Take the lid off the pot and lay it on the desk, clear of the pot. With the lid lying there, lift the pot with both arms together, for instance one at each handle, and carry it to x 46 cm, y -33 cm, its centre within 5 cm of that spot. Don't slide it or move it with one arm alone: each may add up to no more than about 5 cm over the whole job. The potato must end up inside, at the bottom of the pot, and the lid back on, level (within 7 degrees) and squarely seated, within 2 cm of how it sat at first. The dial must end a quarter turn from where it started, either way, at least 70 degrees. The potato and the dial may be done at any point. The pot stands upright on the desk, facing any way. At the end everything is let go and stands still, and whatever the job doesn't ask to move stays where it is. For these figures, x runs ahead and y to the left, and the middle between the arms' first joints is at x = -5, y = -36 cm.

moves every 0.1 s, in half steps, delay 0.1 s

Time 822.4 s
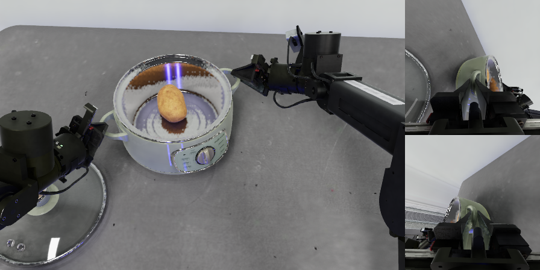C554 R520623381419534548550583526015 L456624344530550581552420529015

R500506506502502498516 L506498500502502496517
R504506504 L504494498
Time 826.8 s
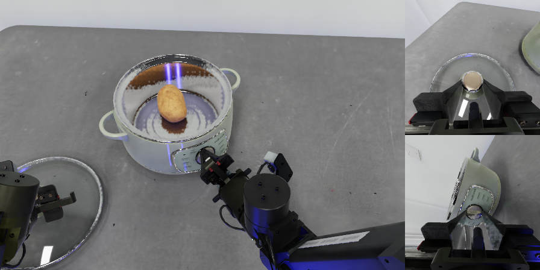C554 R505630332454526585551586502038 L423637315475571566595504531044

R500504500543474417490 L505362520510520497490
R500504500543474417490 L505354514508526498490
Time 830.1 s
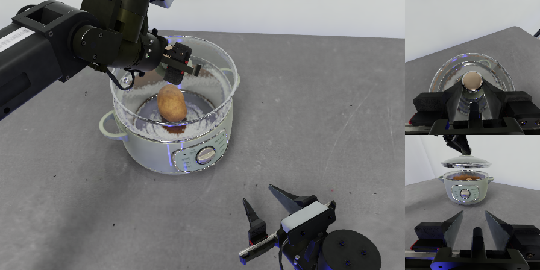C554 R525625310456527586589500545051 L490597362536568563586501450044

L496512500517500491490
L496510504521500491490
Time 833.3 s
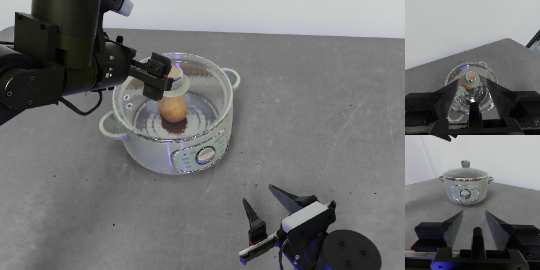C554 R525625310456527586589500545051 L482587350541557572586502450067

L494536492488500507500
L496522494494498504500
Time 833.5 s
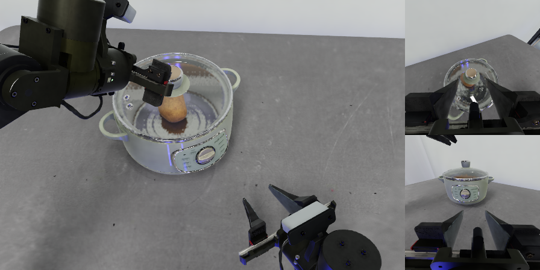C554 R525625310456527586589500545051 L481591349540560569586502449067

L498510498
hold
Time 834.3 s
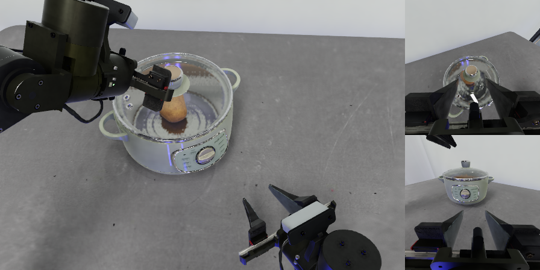C554 R525625310456527586589500545051 L481593348538562569587502450067

hold
hold
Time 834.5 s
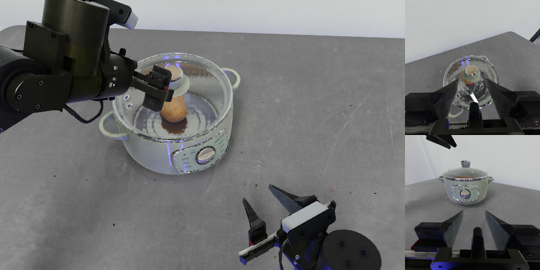C554 R525625310456527586589500545051 L481593348538562569587502450067

hold
hold
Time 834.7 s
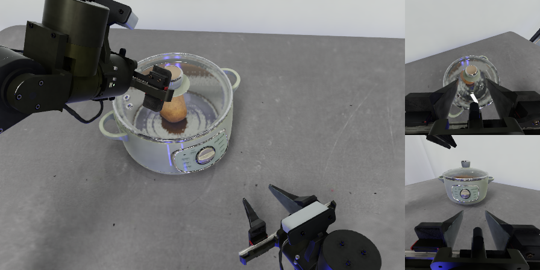C554 R525625310456527586589500545051 L481593348538562569587502450067

hold
hold
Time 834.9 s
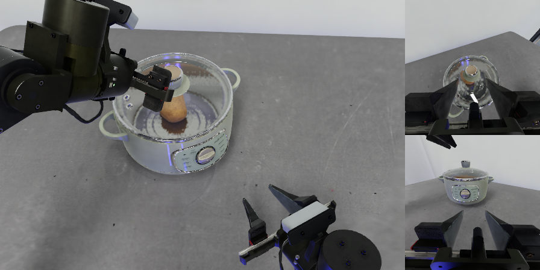C554 R525625310456527586589500545051 L481593348538562569587502450067

done
